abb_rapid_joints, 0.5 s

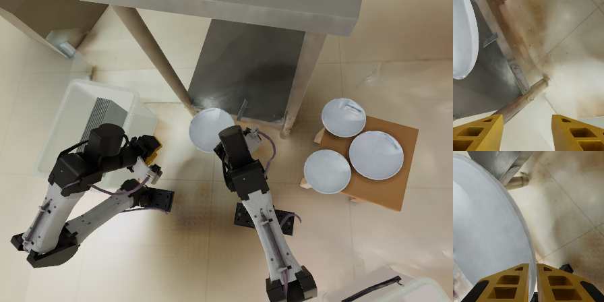R joints 30 53 51 -52 -11 76, 198 -79 394, 41 46 -79, -53 -58 -62, 4. L joints -27 43 59 -72 8 100, 153 128 432, 43 -38 -82, -64 51 -58, 36. Camera 31 -214 1126, 21 17 -96, 17 -98 -14
T_ROB_R: MoveAbsJ [30.0,52.8,50.7,-51.8,-10.7,75.9], vmax, fine, tool0;
T_ROB_R: g_MoveTo 3.9;
T_ROB_L: MoveAbsJ [-27.0,43.4,59.1,-71.7,8.5,100.1], vmax, fine, tool0;
T_ROB_L: g_MoveTo 36.0;

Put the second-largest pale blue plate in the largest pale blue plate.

T_ROB_R: MoveAbsJ [10.3,46.4,52.9,-61.5,-12.9,69.0], vmax, fine, tool0;
T_ROB_R: g_MoveTo 0.0;
T_ROB_L: MoveAbsJ [-26.4,44.3,60.1,-72.1,9.0,101.4], vmax, fine, tool0;
